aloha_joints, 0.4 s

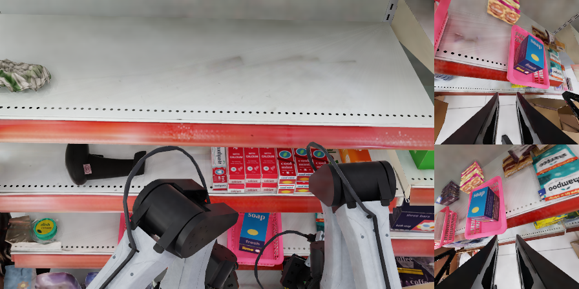R joints 5 160 32 86 -7 28, 344 -179 78, 73 19 -65, -15 -89 -43, 29. L joints -42 156 49 62 -15 -49, 339 -19 70, 69 -28 -67, 5 -90 42, 29. Camera -125 8 956, 69 -2 -72, -1 -100 2
[-0.734, 2.715, 0.855, 1.090, -0.261, -0.852, 0.29, 0.086, 2.791, 0.564, 1.509, -0.131, 0.493, 0.30]

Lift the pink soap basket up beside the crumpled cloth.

[-0.734, 2.687, 0.860, 1.088, -0.252, -0.771, 0.29, 0.072, 2.790, 0.561, 1.511, -0.206, 0.378, 0.29]
